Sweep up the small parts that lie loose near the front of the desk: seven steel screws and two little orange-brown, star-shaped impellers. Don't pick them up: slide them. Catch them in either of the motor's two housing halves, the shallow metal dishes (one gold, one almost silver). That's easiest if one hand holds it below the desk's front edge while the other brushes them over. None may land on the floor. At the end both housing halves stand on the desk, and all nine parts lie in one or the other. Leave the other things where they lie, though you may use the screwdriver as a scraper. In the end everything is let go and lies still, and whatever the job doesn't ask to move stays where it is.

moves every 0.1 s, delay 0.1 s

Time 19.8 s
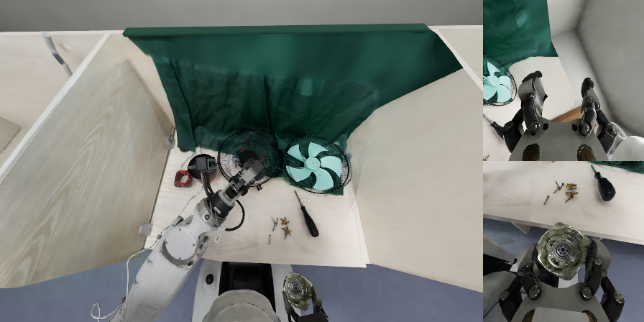C565 R543659206485548586599501517092e592565128 L511581287570462560488410458070e423612182

L545508521477507490500e513504541
L553515515475508494500e513501542
L559522506475510499500e514498544
L563528496477512504500e514495544
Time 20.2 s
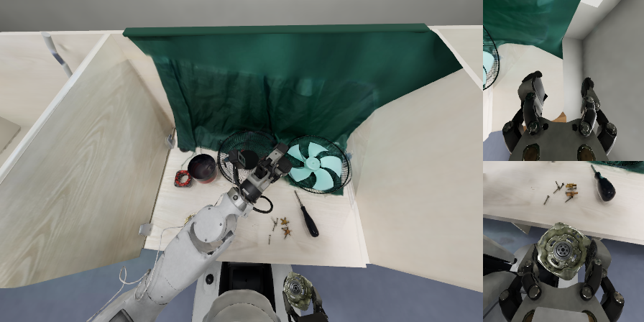C565 R543659206485548586599501517092e592565128 L529586296570476567471404496070e429613198

L563534487478513509500e514492544
L560539478479513513500e514489543
L552543472482514517500e514486542
L543548467485514520500e513484540
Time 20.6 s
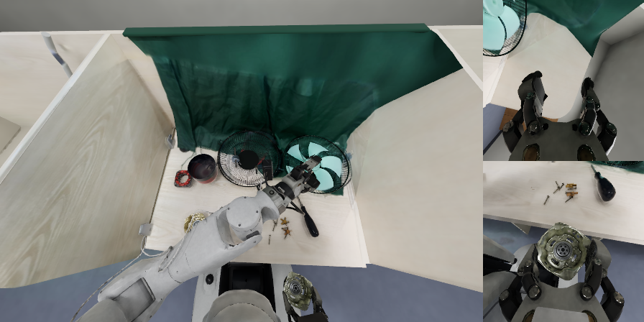C565 R543659206485548586599501517092e592565128 L556604289583513554488409539070e435610218

L531549466488513522500e513482537
L520550466491513524500e513481535
L508548471494512525500e512480532
L497545476496511525500e511479529
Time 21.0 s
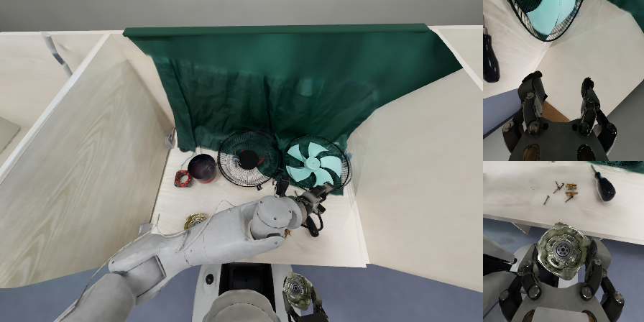C565 R543659206485548586599501517092e592565128 L567626274581549532526421555070e440603232

L490540481498510524500e510479526
L485535487499509522500e509480522
L482529492500508519500e508482519
L481523497501506517500e506484515
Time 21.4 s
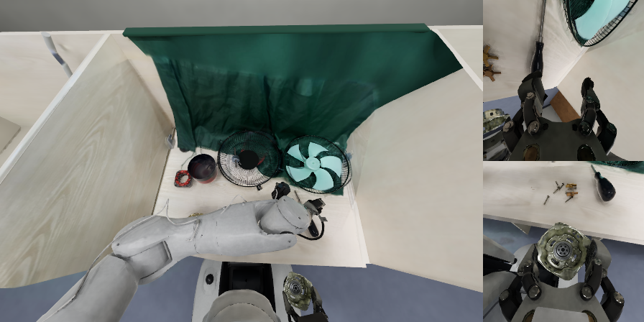C565 R543659206485548586599501517092e592565128 L562643266563575519559438552070e444595242

L483517499501504514500e506487512
L488511501501503509500e504491508
L493506502501502505500e502494505
L497502501e501497502
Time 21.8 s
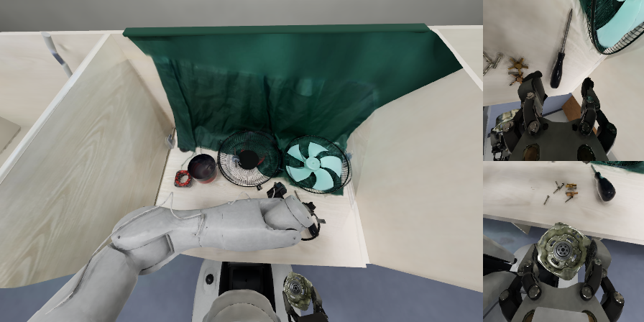C565 R543659206485548586599501517091e592565128 L556650265550585516571449548070e446591246

hold
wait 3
L505503492505503505500
L509508484510505509500
L513509477511507510500
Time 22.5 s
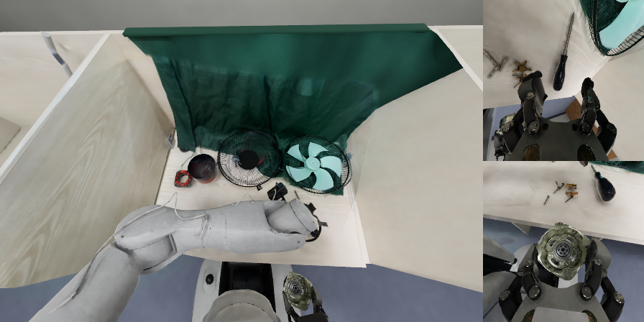C565 R543659206485548586599501517091e592565128 L556651264545587520576451544070e450590246

L511511478511507511500e532486503
L513512479511506511500e535481504
L511512486513507511500
L507508490507504506500
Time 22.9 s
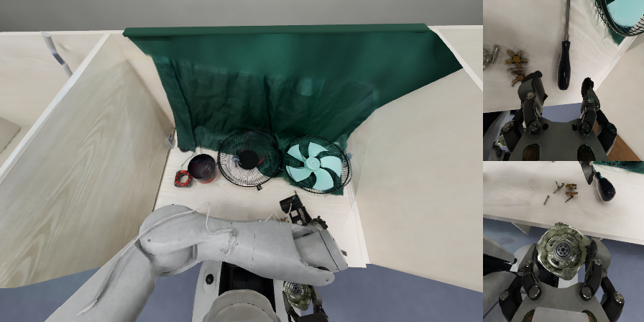C565 R543659206485548586599501517091e592565128 L561656255533589530586458529070e462586246

L505511498503501502488
L505515503502500501488e514489502
L505514502501501502492e514487502
L503506506502501502500
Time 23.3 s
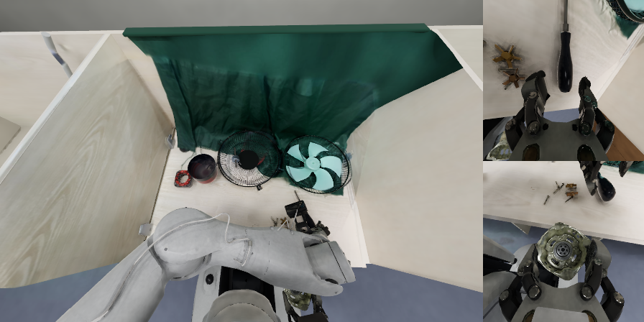C565 R543659206485548586599501517091e592565128 L563660253531589533588460525060e468584245

L502506504501500500494
L502507503500500500494
L502508502
L503507502
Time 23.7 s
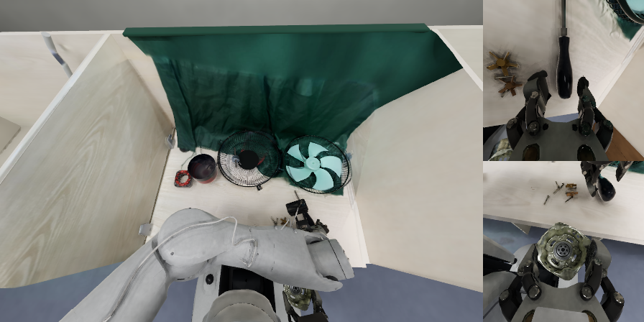C565 R543659206485548586599501517091e592565128 L565664255530589534589461523054e471583244

L502507502e505496500
L502507503e505496500
L501503504
L501501502501500500460
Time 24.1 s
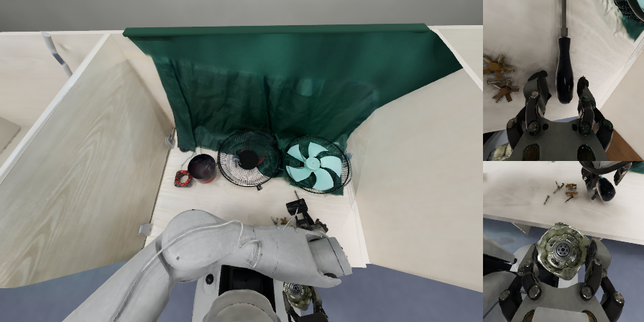C565 R543659206485548586599501517091e592565128 L565666256529589534589462524053e473582244

L501500500500500499460
L501500500500500499461
L500500500500500500466
L500500500500500500466
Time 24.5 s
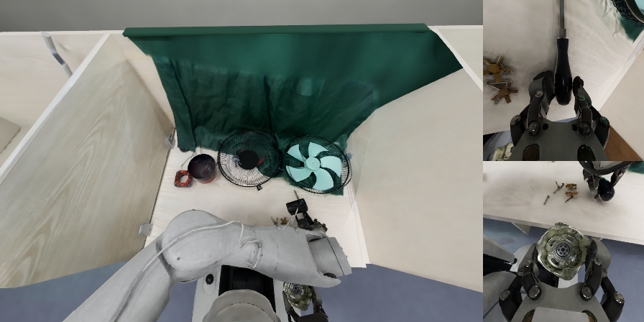C565 R543659206485548586599501517091e592565128 L566666256530589534589461523036e473582244

L500500500500500500466
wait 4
L491492496500505500490
L483485492500510500490
L478485495500514500490
L478487497500517499490
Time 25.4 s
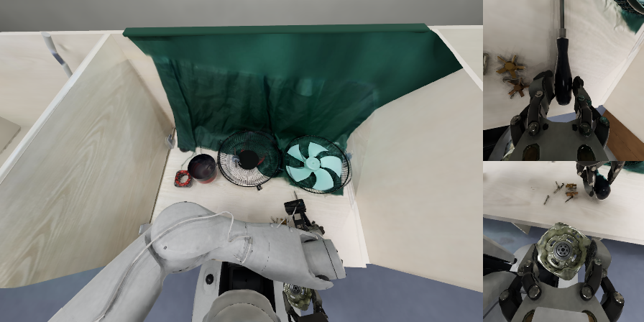C565 R543659206485548586599501517091e592565128 L561663253533589531591462514036e467579249

L477492500501518500490
L479494501501518500490e483466522
L481496502500518500490e488464519
L480497505502519501490
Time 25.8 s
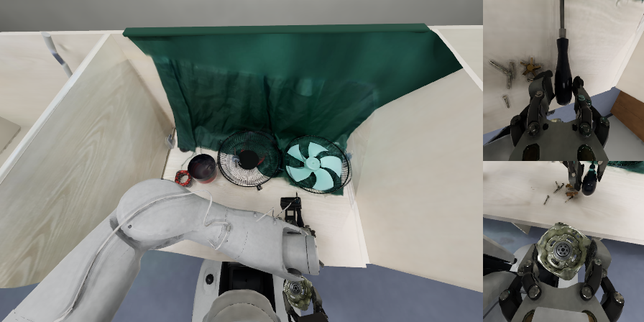C565 R543659206485548586599501517091e592565128 L553660252540589522592460493036e459570257

L480499506502518501490
L482500504500518500490
L483500507500518500490
L484499508501517501490
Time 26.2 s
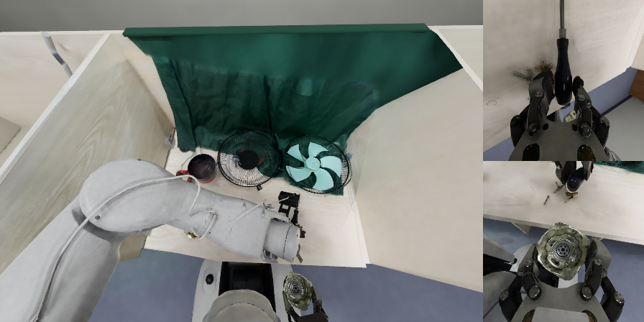C565 R543659206485548586599501517091e592565128 L545660253545589508585460465036e455557262

L485499510501517501490
L487499511501518500490
L487500515501517500490
L488500515501517500490
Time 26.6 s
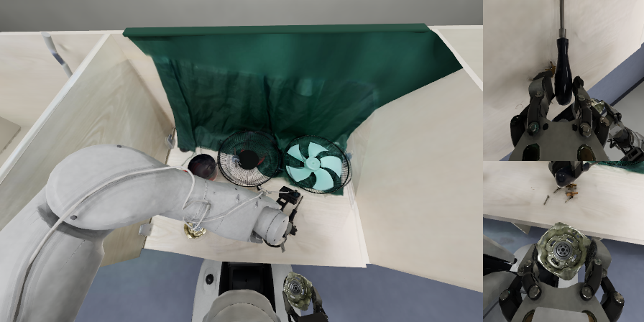C565 R543659206485548586599501517091e592565128 L540659255546589498574461446036e454550263

L488501517501517500490
L489501518501517500490e499498500
L490501520501517500490e500501500
L491501521501517500490
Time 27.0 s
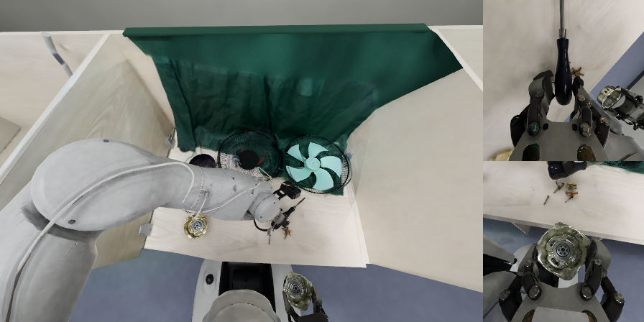C565 R543659206485548586599501517091e592565128 L535660260543589486556461427036e454546264

L491503521501517501490
L492502520500516500490
L495502514501509500490
L497507510501505500490
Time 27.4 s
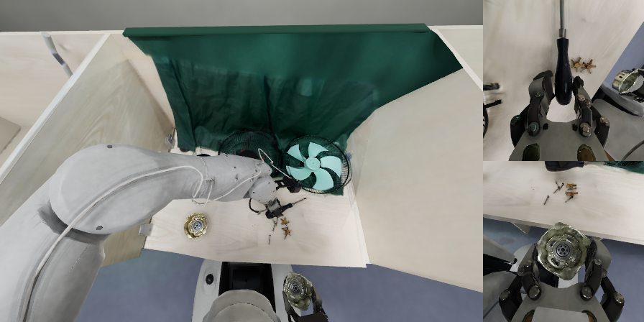C565 R543659206485548586599501517091e592565128 L531660269538589475535461415036e456548263

L499509505500505500490e500516498
L498510506500504500490e499516498
L501506503499503499490
L500506503
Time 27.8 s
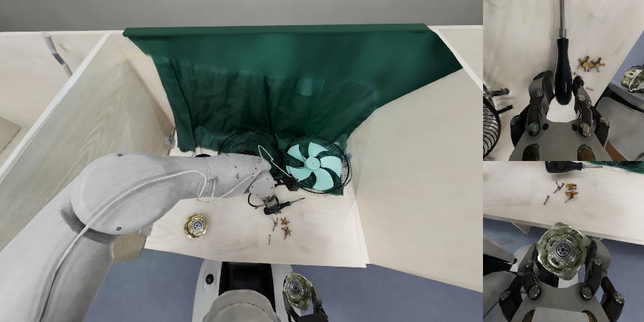C565 R543659206485548586599501517091e592565128 L530663271536589473529461413036e457552262

L500507501
L500508500
L501508500
L501505500e496510499
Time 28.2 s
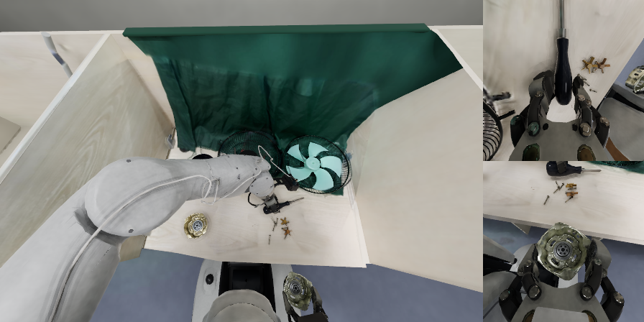C565 R543659206485548586599501517091e592565128 L530666272536589472528461412036e458555262

L499502500e495507500
L499502499
L498502499
L498502499
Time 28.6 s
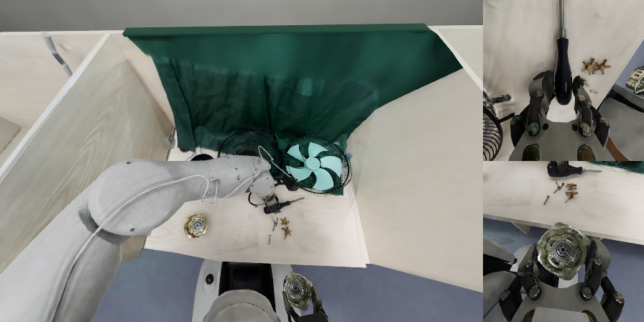C565 R543659206485548586599501517091e592566128 L531666272537589472528461412036e457557261

L498502499
L498502499
L498502499
L498502499
L498502499
L498502499
L498502499
L498502499
L498502499
R502514500500502500490 L505502490
R503529500500503500490 L511502481
R504537500500504500490 L513502472
R504536501500504500490 L512501470
R504536501500504500490 L511501470
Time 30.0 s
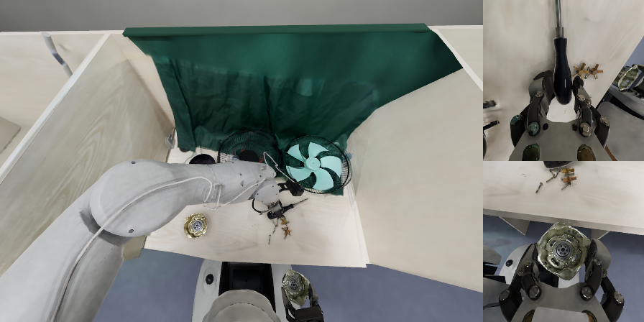C565 R544670206488548587599501512091e587573129 L535667266537589473529462412036e458557261

R503535502500504500490 L511500470e500505499
R502523511 L510500470e499507499
R501511520 L511500470
R501503525 L511500472
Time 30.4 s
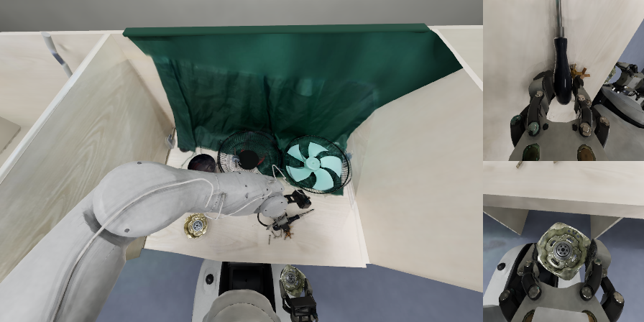C565 R545682209492549587600501509091e582582131 L539667256536589473529462412036e459558261

R501500526 L512500472
R500497518 L511500473
R500497509 L509500477e500510497
R500498503 L507500481e498511498
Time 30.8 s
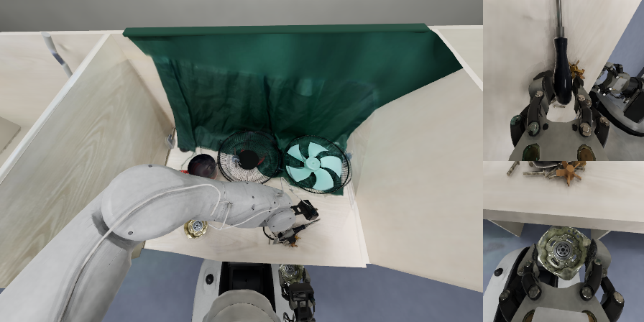C565 R546683216492549587600501508091e582585133 L544667246536589473528462412036e461559260

R500498503 L504500488
R500498503 L503500491
R500498503 L503500491
R500498503 L504500489
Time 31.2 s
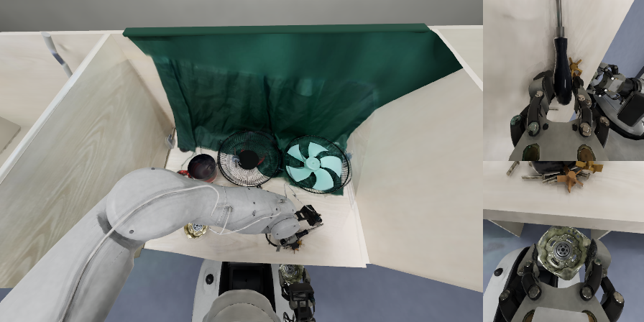C565 R546683216492549587600501508091e582585133 L545667242536589473529462412036e461561259

R500498502 L504500490e497509498
L504500491e496511498
L503500491
L502500492
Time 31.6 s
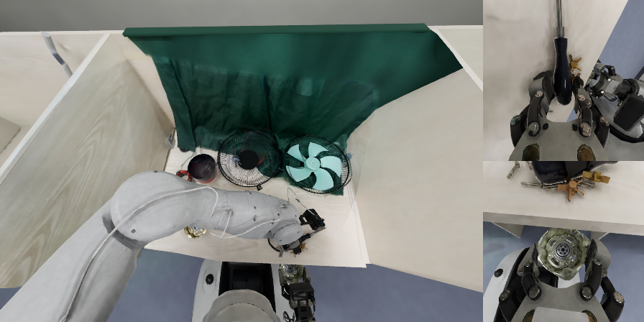C565 R546682216492548587600501508091e582585133 L547667239536589473528462412036e460564259

L501500495
L501500496
L501500498
L501500498
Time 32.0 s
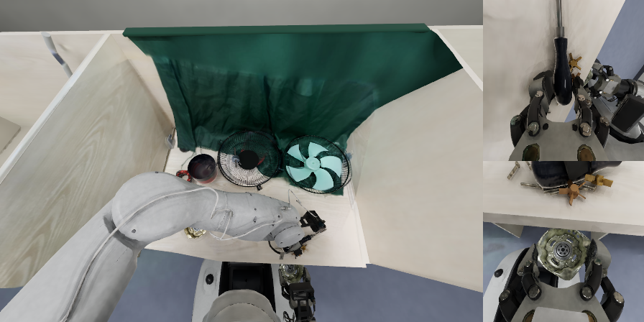C565 R546682216492548587600501508091e582585133 L547667238536589472528461412036e461564258

hold
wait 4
R503500500 L506500500
R505500500 L512500500
R507500500 L512500493
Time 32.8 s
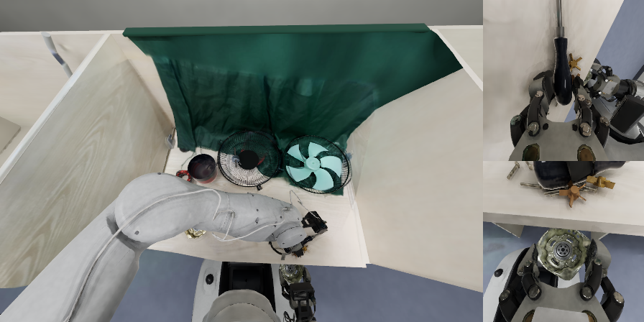C565 R546682216492548587600501509091e583585133 L549667237536589472528461412036e462565258

R508500500 L509500486
R505500500 L505500489e498511497
R505500499 L504500489e497512496
R506500499 L505500489
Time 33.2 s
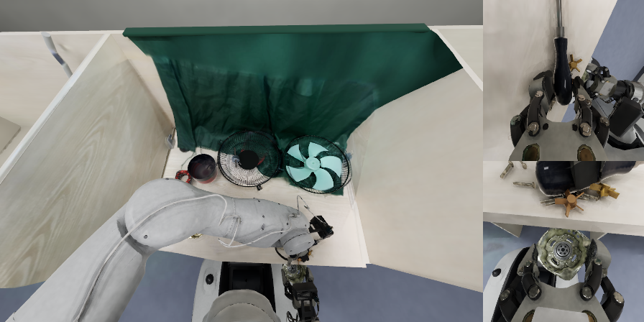C565 R549682216492548587600501509091e584584133 L552667234536589473528462412036e464567256

R505500500 L503500491
R504500500 L502500492
R504500500 L503500493
R504500500 L503500491e498510496
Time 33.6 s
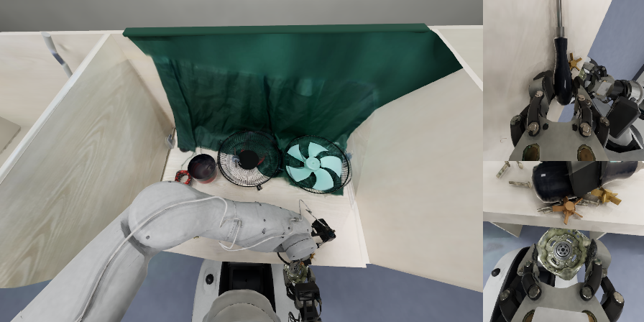C565 R550682216492548587600501509091e585584133 L553667231536589472528461412036e464569256

R503500500 L502500494e496511497
R503499500 L502500494
R503499500 L502500495
R503500500 L502500494
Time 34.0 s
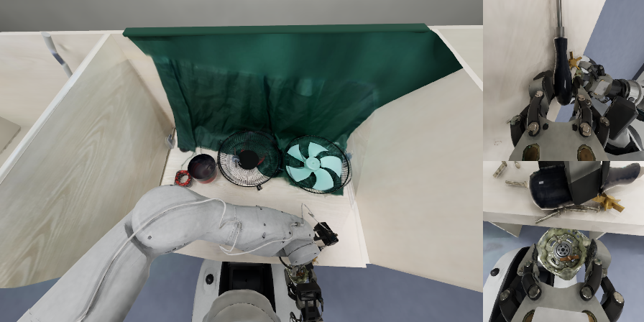C565 R552682216492548587600501509091e585583133 L555667228536589472528461412036e464572254

R502500500 L502500495
L501500498e497507498
Le496507498
hold
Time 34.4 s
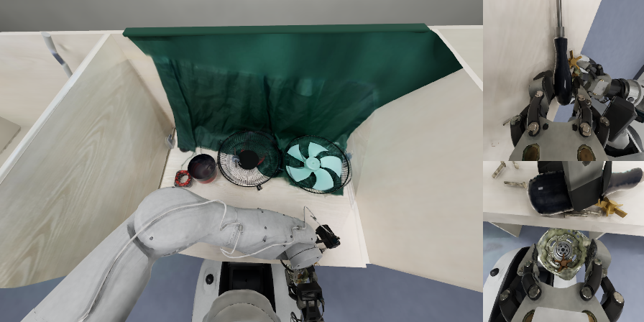C565 R552682216492548587600501509091e586583133 L555667226536589472528461412036e464573254

hold
L499500502
L499500502
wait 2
R512500499 L500500501
R522500499 L501500500
R518500500
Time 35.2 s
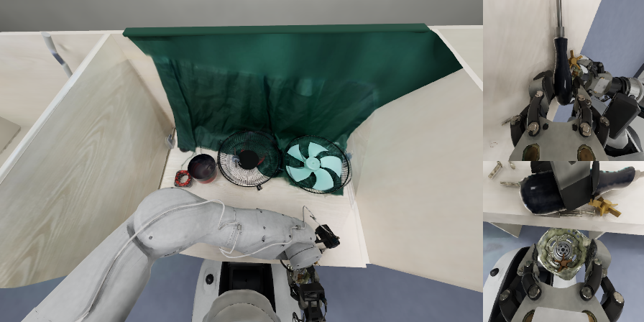C565 R555682216492548587600502508091e587583133 L555667226536589472528461412036e464574253

R510500500 L502500497
R508500500 L503500494e499508496
R511500500 L504500491e499510495
R512500499 L504500489
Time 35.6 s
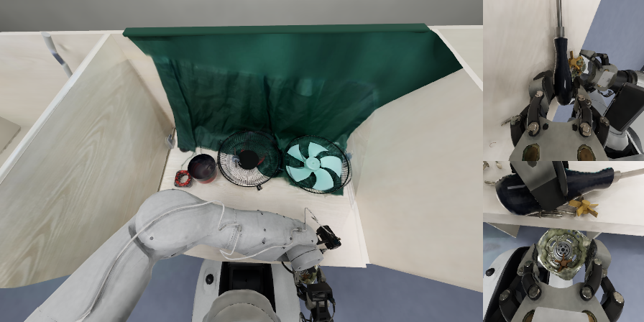C565 R560682216492548587600502508091e589581134 L556667225536589473528462412036e464575253

R510500499 L504500489
R508501499 L504500489
R506501499 L503500490
R505501499 L503500492e500508495
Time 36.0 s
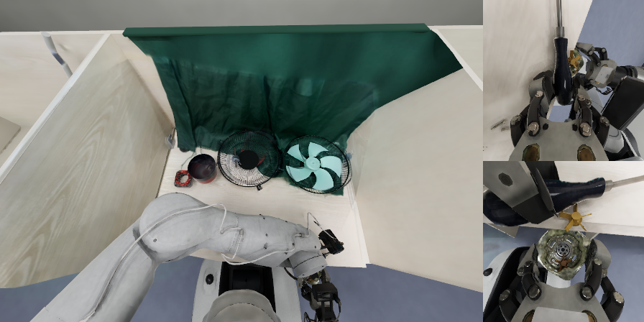C565 R564682216492548587600502508091e591580134 L557667222536589472529461412036e465577251

R503501498 L503500491e499510494
R503501498 L503500491
R502501499 L502500493
R502501499 L502499495
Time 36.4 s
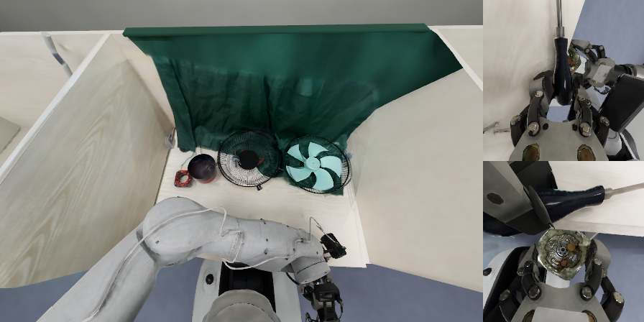C565 R565682216492548587600501508091e592580134 L558667219536589472528461412036e465580250

R501502499 L502499497
L502499498
R500502499 L501499498
L501499499
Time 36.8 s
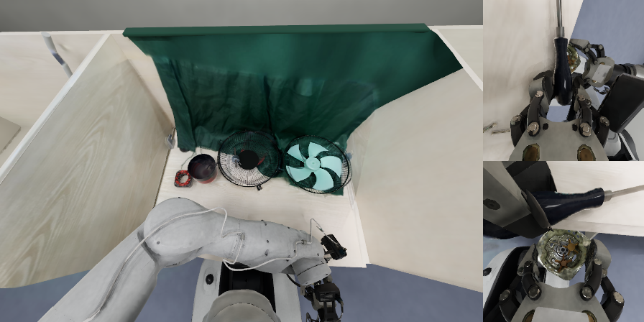C565 R565682216492548587600501508091e592580134 L558667219536589472529461412036e465580250

L501499499
L501499499
L501499499
L501499499
L501499499
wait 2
L493491507501498500490
L485482515502497501490
L478486524502496501490
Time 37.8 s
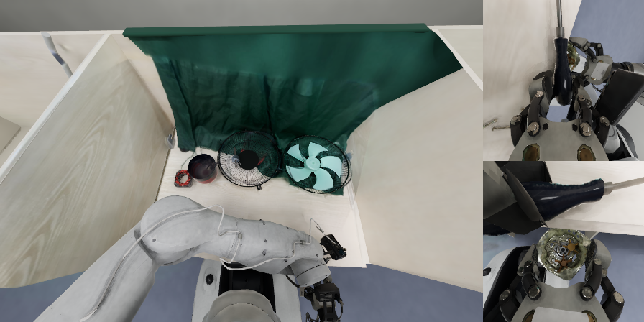C565 R565682216492548587600501508091e592580134 L556665220536589473530462412036e463579251

L475493526503496501490
L475497525503496501490
R494500500 L476497524503496501490
R487500500 L474499526503495501490
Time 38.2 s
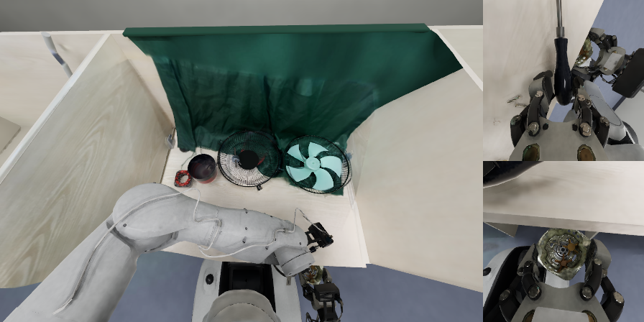C565 R565682216492548587600501508091e591580134 L547662229536591479535466413036e453575256

R484499501 L475499525503496501490
R483499502 L475500525503496502490
R481498503 L474500526503496502490
R482498503 L476501524503496501490
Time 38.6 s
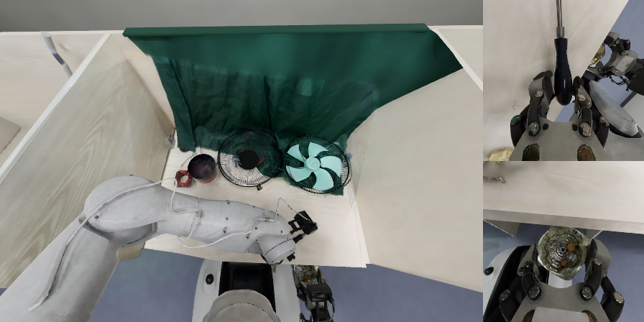C565 R559683215492549587600501508091e589582134 L537661238535592484540470414036e443572258

R481497503 L476501524502496501490
R479497503 L474502524502496502490
R482498503 L477502522503496502490
R481498503 L479505520502497501490
